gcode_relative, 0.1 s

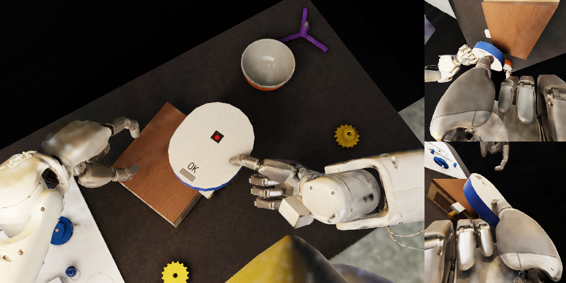R 377 -105 161, 66 75 0, 1 0 100, 29, tips -43 -75 195, -41 -116 199, -22 -78 99, -2 -81 93, 16 -87 81. L 476 52 218, -21 -45 -86, 90 -44 1, 51, tips -48 67 193, -48 132 199, -20 79 100, 0 81 94, 18 85 83. Camera 222 31 955, 26 -15 -95, -50 -86 0

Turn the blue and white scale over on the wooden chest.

T1 G91 G1 X-0.7 Y0.6 Z-0.9 A0.0 B0.0 C0.0 S0.0
T2 G91 G1 X0.0 Y0.0 Z0.0 A0.0 B0.0 C0.0 S49.6
